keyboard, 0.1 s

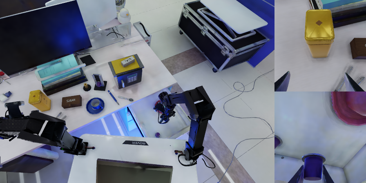R 229 943 328, 13 99 -11, 68 -1 74, 26. L -562 736 279, -15 66 73, 98 0 20, 79. Camera 873, 2 87 50, 100 -2 0

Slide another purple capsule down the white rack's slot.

R> a21 r14 w7 i3 e3 j3 x14
